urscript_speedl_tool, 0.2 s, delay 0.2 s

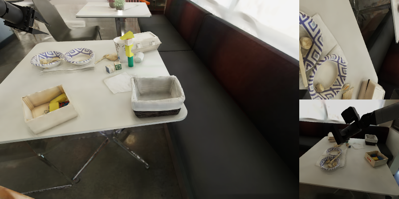R -424 217 645, 10 60 79, 28 -78 56, 34. Camera 410, 2 69 73, 100 -3 0

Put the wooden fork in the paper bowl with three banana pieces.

speedl(in_tool([-0.004, -0.013, -0.021, 0.09, -0.03, -0.01]), a=5)
rq_move(137)
